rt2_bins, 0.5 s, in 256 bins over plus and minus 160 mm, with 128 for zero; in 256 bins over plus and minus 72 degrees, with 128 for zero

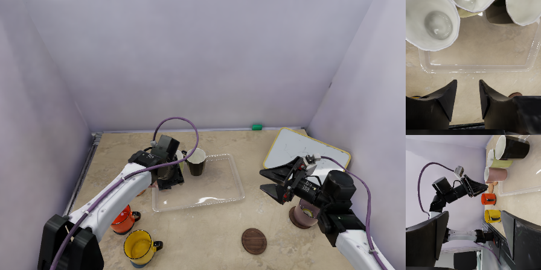R 299 -171 260, 70 70 -14, 2 -21 -98, 88. L 364 121 149, 47 -12 -88, 19 -95 23, 36. Camera -50 45 837, 69 -4 -73, -5 -100 1

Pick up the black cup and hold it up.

0 128 128 128 128 128 128 0 199 73 132 148 102 63 150
